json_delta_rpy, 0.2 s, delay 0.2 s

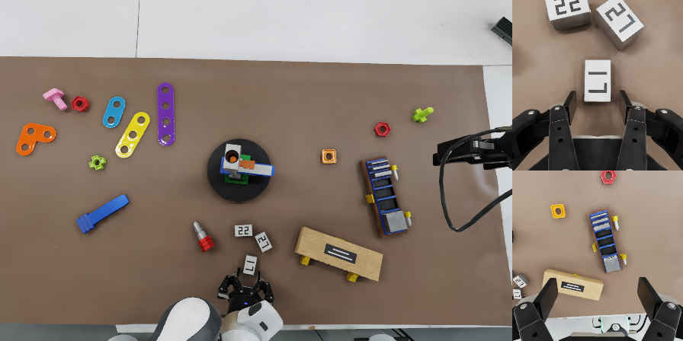R 544 -358 333, 0 1 -100, -8 -100 -1, 88. L 285 15 18, 42 -7 -91, -18 -98 -1, 54. Camera 459 9 765, 16 -2 -99, 0 -100 2

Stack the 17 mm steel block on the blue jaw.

{"left": {"position": {"x": 0.4, "y": 0.0, "z": -0.1}, "grip": 0.12}}
